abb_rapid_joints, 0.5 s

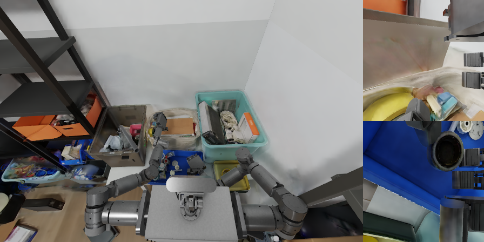R joints -24 107 -29 -90 -14 87 98, 366 -27 115, 1 4 -100, -100 5 -1, 32, tips -59 -69 135, -68 -114 135, -38 -118 125, -6 -90 64. L joints -129 -118 -123 42 -119 -12 50, 733 303 221, 12 78 -61, 95 9 30, 67, tips -58 74 135, -70 148 129, -49 176 130, -11 105 33. Camera -111 8 1214, 66 5 -75, 3 -100 -3
T_ROB_R: MoveAbsJ [-24.1,107.2,-29.0,-90.0,-14.3,87.5,97.6], vmax, fine, tool0;
T_ROB_R: g_MoveTo 31.7;
T_ROB_R: Set_thumb [-59.1,-68.9,134.6];
T_ROB_R: Set_index [-68.5,-114.0,135.2];
T_ROB_R: Set_middle [-38.5,-117.8,124.7];
T_ROB_R: Set_ring [-5.6,-90.1,63.8];
T_ROB_L: MoveAbsJ [-128.9,-118.2,-123.1,42.1,-119.1,-12.0,50.0], vmax, fine, tool0;
T_ROB_L: g_MoveTo 67.4;
T_ROB_L: Set_thumb [-58.3,74.2,134.9];
T_ROB_L: Set_index [-70.4,148.3,128.6];
T_ROB_L: Set_middle [-49.4,176.3,130.0];
T_ROB_L: Set_ring [-11.0,104.9,32.7];

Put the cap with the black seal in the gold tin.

T_ROB_R: MoveAbsJ [-20.7,107.0,-29.0,-92.4,-9.1,87.4,98.3], vmax, fine, tool0;
T_ROB_R: g_MoveTo 22.5;
T_ROB_R: Set_thumb [-58.8,-68.9,134.5];
T_ROB_R: Set_index [-68.8,-114.7,135.5];
T_ROB_R: Set_ring [-5.6,-90.1,63.9];
T_ROB_L: g_MoveTo 68.2;
T_ROB_L: Set_thumb [-57.6,74.0,134.8];
T_ROB_L: Set_index [-70.2,147.8,128.4];
T_ROB_L: Set_middle [-49.1,175.8,130.0];
T_ROB_L: Set_ring [-11.1,104.9,32.3];
